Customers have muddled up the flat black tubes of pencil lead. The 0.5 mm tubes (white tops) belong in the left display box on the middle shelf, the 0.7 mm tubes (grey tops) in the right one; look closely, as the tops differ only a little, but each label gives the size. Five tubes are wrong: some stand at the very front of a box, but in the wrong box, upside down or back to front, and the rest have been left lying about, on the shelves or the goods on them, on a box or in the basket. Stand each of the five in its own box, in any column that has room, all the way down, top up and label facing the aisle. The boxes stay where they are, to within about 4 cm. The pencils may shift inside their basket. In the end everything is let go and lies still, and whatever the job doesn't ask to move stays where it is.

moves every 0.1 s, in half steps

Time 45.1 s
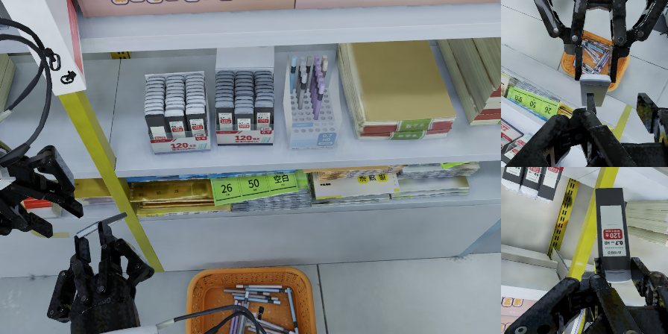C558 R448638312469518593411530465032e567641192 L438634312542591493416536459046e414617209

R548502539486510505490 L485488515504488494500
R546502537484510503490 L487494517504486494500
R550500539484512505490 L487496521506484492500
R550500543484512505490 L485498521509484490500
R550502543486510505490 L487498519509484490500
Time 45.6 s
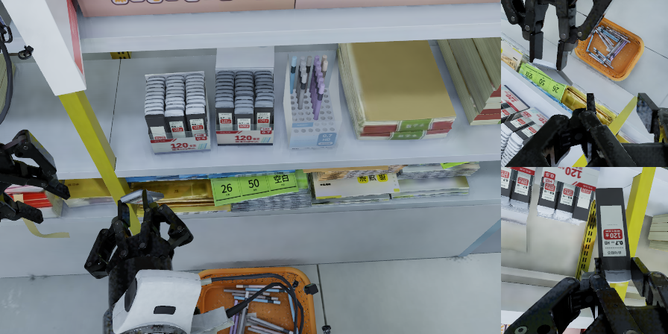C558 R461637324478529593407521471032e570635196 L434632317548588504425543450046e415618207

R552504543484512505490 L489498521509482490500
R552502541484512505490 L487498523509484490500
R550502541484512503490 L485500521509484490500
R550500543484512505490 L485498521509482490500
R548500543484510505490 L487498521508482492500
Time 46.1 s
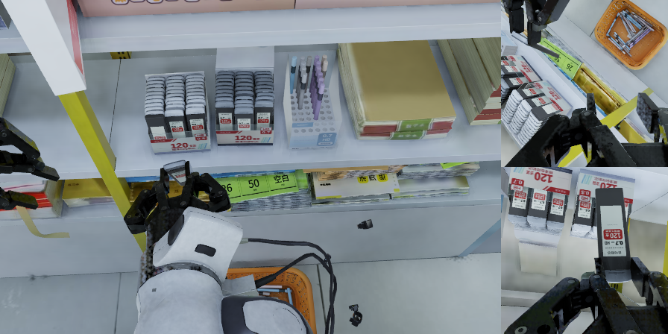C558 R475637335487540591403513480032e571630201 L430630323553583518437553443046e417620203

R548500543484510505490 L487498521506484492500
R550502543484512505490 L487498523506484492500
R548502541486512505490 L487498523509484490500
R548500543486512505490 L487498521509482490500
R548500545484512505490 L487498519509482490500
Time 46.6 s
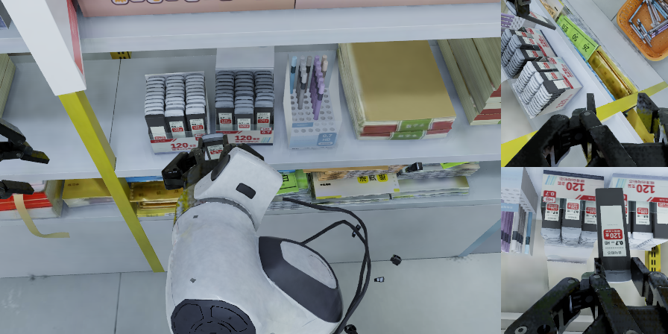C558 R488637347494550586401505490032e572625206 L427629328555577531450561438046e419622200

R544500540484510505490 L485498521508484492500
R525500525490506501490 L491500514504492496500
R519502517492504502490 L498502504
R519502515492506502490
R523502521492506504490
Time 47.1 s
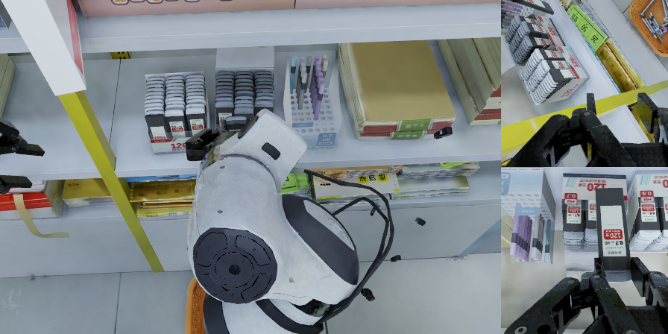C558 R495636354498557582400502497032e572622211 L426629330556575536455564437046e420623199

R517502519494504502490
R513502511494502502490
R512502507
R510502509494502502490
R508504508
